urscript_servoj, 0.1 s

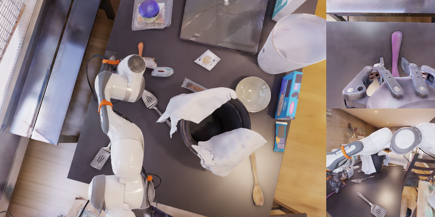R joints 16 70 17 -53 4 125 96, 693 400 23, -10 33 -94, 97 24 -1, 46. Camera 519 72 1431, 10 5 -99, 47 -88 0
servoj([0.2759, 1.2235, 0.2939, -0.9323, 0.0633, 2.1760, 1.6818])
rq_move(123)

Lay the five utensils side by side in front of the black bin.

servoj([0.2903, 1.2655, 0.2876, -0.8779, 0.0611, 2.1953, 1.6821])
rq_move(122)
